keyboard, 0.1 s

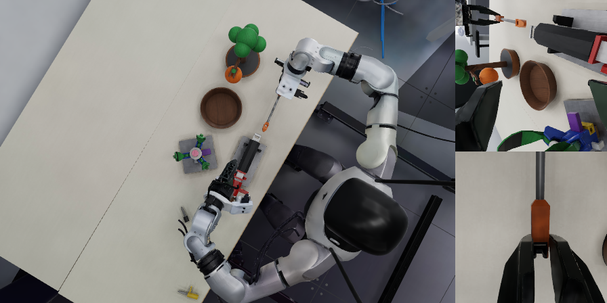R 170 1004 232, -14 95 -26, -90 -1 44, 13. L 15 936 -20, 41 58 70, -12 80 -59, 69. Camera 1083, 0 100 4, 100 0 0

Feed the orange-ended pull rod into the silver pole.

R> x13
